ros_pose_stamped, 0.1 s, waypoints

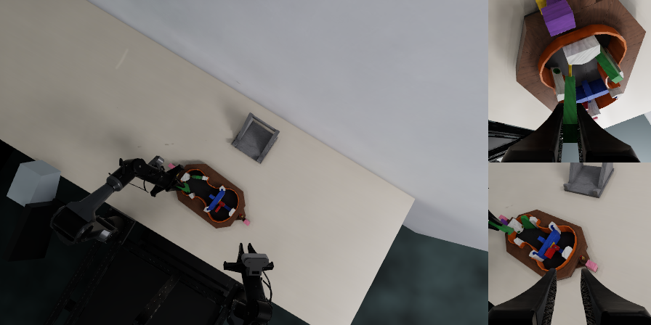R 225 -184 245, 50 48 -72, 42 -86 -28, 24. L 278 143 108, 3 -60 -80, 91 -32 27, 11. Camera 399 -84 1314, 7 5 -100, 50 -86 -1
right_pose: {position: {x: 0.2246, y: -0.1837, z: 0.2445}, orientation: {x: -0.914, y: -0.157, z: -0.310, w: 0.209}}
right_gripper: {position: 0.0240}
left_pose: {position: {x: 0.2780, y: 0.1429, z: 0.1077}, orientation: {x: 0.796, y: 0.515, z: -0.160, w: 0.276}}
left_gripper: {position: 0.0108}

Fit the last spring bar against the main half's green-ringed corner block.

right_pose: {position: {x: 0.2249, y: -0.1838, z: 0.2440}, orientation: {x: -0.915, y: -0.160, z: -0.306, w: 0.206}}
right_gripper: {position: 0.0242}
left_pose: {position: {x: 0.2795, y: 0.1425, z: 0.0962}, orientation: {x: 0.797, y: 0.513, z: -0.159, w: 0.276}}
left_gripper: {position: 0.0000}
